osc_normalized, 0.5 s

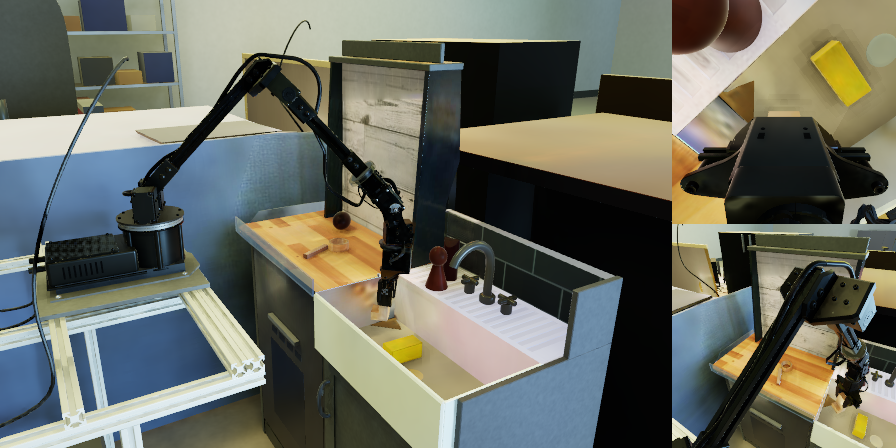R 354 -117 -10, -2 1 -100, -63 -77 1, 29. Camera -112 -847 421, 43 84 -33, 89 -45 -1

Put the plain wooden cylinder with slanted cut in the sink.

[-0.012, -0.017, -0.138, -0.001, 0.003, -0.033, 1.00]
